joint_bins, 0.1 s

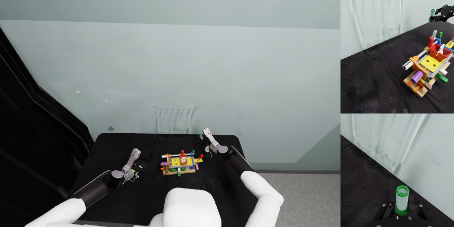R joints 68 38 -84 -64 59 9 5, 694 -160 168, 78 44 -44, 59 -76 28, 21. L joints -87 89 111 -123 -79 17 4, 432 235 177, 66 -42 -62, -54 -84 0, 13. Camera -79 65 1197, 70 2 -71, 5 -100 3

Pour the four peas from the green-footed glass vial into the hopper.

131 132 131 116 118 140 129 0 128 128 128 128 128 128 128 49
